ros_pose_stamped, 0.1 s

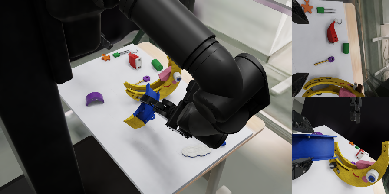R 179 -101 130, 5 91 -40, 56 -36 -75, 61. L 237 249 179, 55 -24 -80, -25 -96 12, 107. Camera -320 -720 898, 45 58 -68, 79 -61 0
right_pose: {position: {x: 0.1786, y: -0.1010, z: 0.1305}, orientation: {x: -0.805, y: -0.232, z: -0.177, w: 0.516}}
right_gripper: {position: 0.0608}
left_pose: {position: {x: 0.2365, y: 0.2488, z: 0.1787}, orientation: {x: 0.944, y: -0.099, z: 0.301, w: 0.096}}
left_gripper: {position: 0.1073}

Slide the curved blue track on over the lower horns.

right_pose: {position: {x: 0.1817, y: -0.0882, z: 0.1344}, orientation: {x: -0.797, y: -0.160, z: -0.183, w: 0.553}}
right_gripper: {position: 0.0198}
left_pose: {position: {x: 0.2214, y: 0.2324, z: 0.1752}, orientation: {x: 0.938, y: -0.062, z: 0.298, w: 0.168}}
left_gripper: {position: 0.1079}
